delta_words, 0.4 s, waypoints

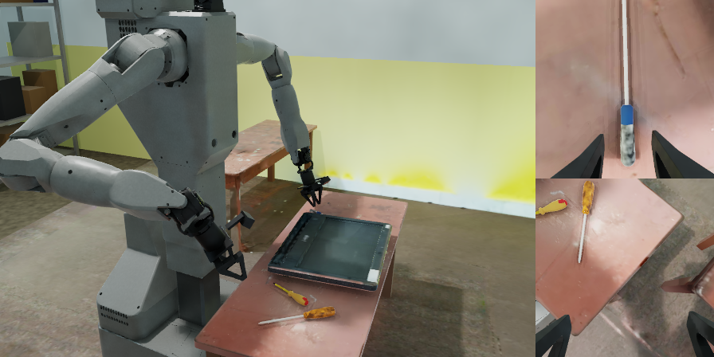R -77 606 1036, 51 84 19, 35 0 -93, 89. L 213 842 1990, 31 91 -28, -68 1 -74, 37. Base. Camera 893, 0 34 94, 100 0 0

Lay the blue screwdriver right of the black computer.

R right 0 tipaway 0 close 1 L right 3 away 1 tipaway 0 open 5 B500500500
